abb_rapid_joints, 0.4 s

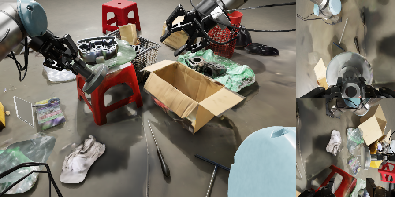R joints 82 -100 83 -65 -46 -11, 415 -41 497, 0 71 -71, 0 71 71, 60. L joints 90 -103 99 -87 -135 -1, 396 249 422, 0 -70 -71, -1 71 -70, 34. Camera -123 -3 759, 75 4 -66, 5 -100 1
T_ROB_R: MoveAbsJ [82.0,-100.1,83.5,-65.3,-45.6,-11.3], vmax, fine, tool0;
T_ROB_R: g_MoveTo 60.5;
T_ROB_L: MoveAbsJ [89.6,-102.9,99.2,-86.5,-134.7,-0.6], vmax, fine, tool0;
T_ROB_L: g_MoveTo 33.7;

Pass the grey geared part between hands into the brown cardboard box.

T_ROB_R: g_MoveTo 60.0;
T_ROB_L: MoveAbsJ [75.7,-103.1,93.9,-94.7,-133.4,-19.9], vmax, fine, tool0;
T_ROB_L: g_MoveTo 0.0;
